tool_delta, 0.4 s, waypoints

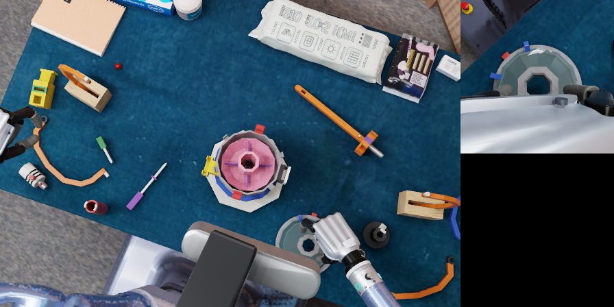R 196 1294 -2, -44 87 -23, -47 0 88, 62, tips -23 66 137, -29 145 136, -29 84 76, -47 87 73, -63 88 64. L -388 1052 222, 72 69 8, 29 -40 87, 15, tips 32 90 131, 37 125 129, 36 85 76, 53 87 71, 71 91 66. Camera 1363, 0 99 17, 100 0 0

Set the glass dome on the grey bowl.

R500500512500500500507t500501500i500499500 L500500500500500500505t500500500i500500500
